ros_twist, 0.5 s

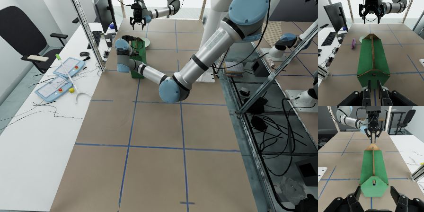R 614 -178 339, 2 71 -71, 100 -3 0, 79. L 623 142 300, -3 -71 -71, -100 4 -1, 20. Camera 388 1115 996, 1 -56 -83, -100 -3 1

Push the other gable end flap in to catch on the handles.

right_twist: {linear: {x: 0.000, y: 0.000, z: 0.000}, angular: {x: 0.00, y: 0.00, z: 0.00}}
right_gripper: {position: 0.078}
left_twist: {linear: {x: -0.006, y: -0.037, z: -0.004}, angular: {x: 0.00, y: 0.00, z: 0.01}}
left_gripper: {position: 0.020}
